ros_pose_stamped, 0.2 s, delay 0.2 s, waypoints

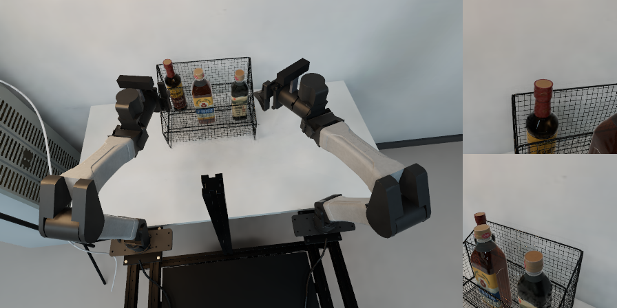R 376 -143 290, 84 53 -13, 53 -85 -1, 64. L 437 202 257, 97 -21 -12, -21 -98 1, 64. Camera -178 1 893, 49 -3 -87, -10 -100 -2
right_pose: {position: {x: 0.3763, y: -0.1427, z: 0.2899}, orientation: {x: -0.723, y: -0.206, z: -0.633, w: 0.185}}
right_gripper: {position: 0.0635}
left_pose: {position: {x: 0.4369, y: 0.2018, z: 0.2569}, orientation: {x: 0.746, y: -0.074, z: 0.658, w: 0.074}}
left_gripper: {position: 0.0639}

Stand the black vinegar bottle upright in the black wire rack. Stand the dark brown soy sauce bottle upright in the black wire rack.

right_pose: {position: {x: 0.3687, y: -0.1447, z: 0.2891}, orientation: {x: -0.720, y: -0.210, z: -0.634, w: 0.189}}
right_gripper: {position: 0.0636}
left_pose: {position: {x: 0.4310, y: 0.2025, z: 0.2588}, orientation: {x: 0.746, y: -0.077, z: 0.657, w: 0.070}}
left_gripper: {position: 0.0645}
